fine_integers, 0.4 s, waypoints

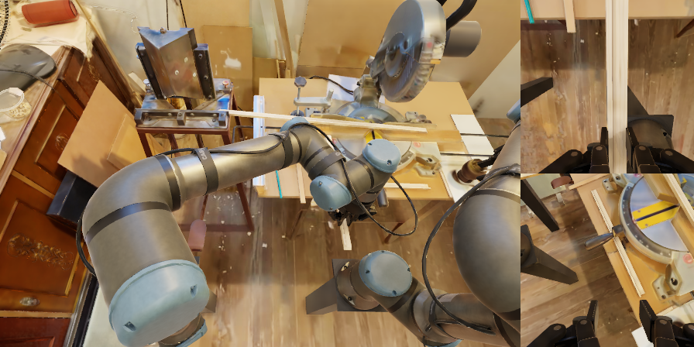R 268 -609 285, 16 38 -91, 92 -39 0, 48. L 147 -223 185, -10 -1 -100, 1 -100 1, 22. Camera -144 33 978, 49 -1 -87, 1 -100 2
26827,-60922,28526,-23874,-15771,-5104,4846,14711,-22339,18520,31276,100,-1504,2158

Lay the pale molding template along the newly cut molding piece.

26826,-60917,28538,-23871,-15763,-5106,4823,16071,-23851,15769,30405,-7924,-12,3
